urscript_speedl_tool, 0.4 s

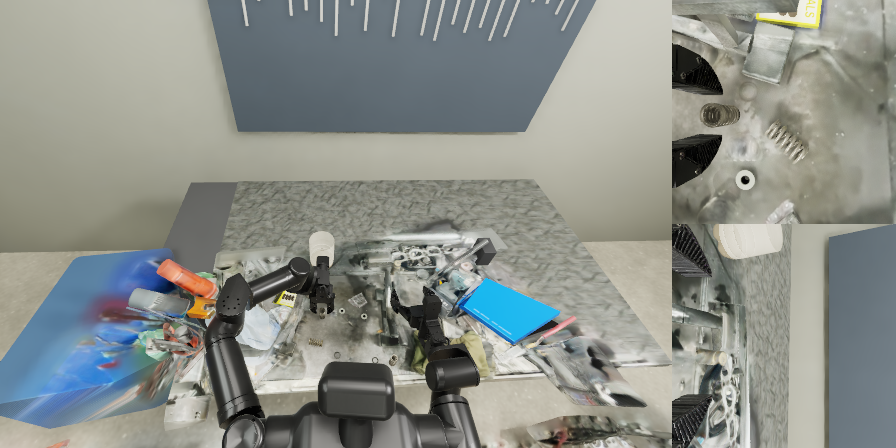R 290 973 580, -13 27 96, 99 1 13, 105. L -24 1134 571, 0 100 1, 100 0 0, 40. Camera 1199, 2 74 68, 100 -3 0

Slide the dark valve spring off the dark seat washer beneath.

speedl(in_tool([0.000, 0.000, 0.000, 0.00, 0.00, 0.00]), a=5) # right
rq_move(0) # right
speedl(in_tool([0.000, 0.000, 0.033, 0.00, 0.00, 0.00]), a=5) # left
rq_move(156) # left
